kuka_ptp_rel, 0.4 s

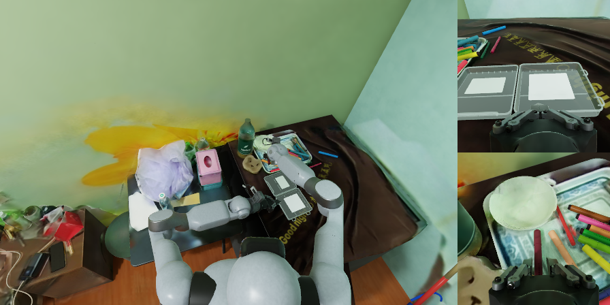R joints 24 74 -76 43 129 -35 30, 801 -157 26, 54 -2 -84, -4 -100 0, 24. L joints 5 -65 54 -92 -59 23 -5, 503 -198 25, 37 -77 -52, -90 -43 0, 0. Camera -85 65 1187, 62 2 -78, 3 -100 0

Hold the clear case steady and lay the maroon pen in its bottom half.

R: PTP_REL {A1 0.02, A2 -0.02, A3 -0.04, A4 -0.10, A5 0.02, A6 -0.04, A7 -0.13}
R: GRIP(4.5)
L: PTP_REL {A1 -0.20, A2 0.02, A3 -0.28, A4 -0.20, A5 0.02, A6 -0.27, A7 0.15}
L: GRIP(1.9)
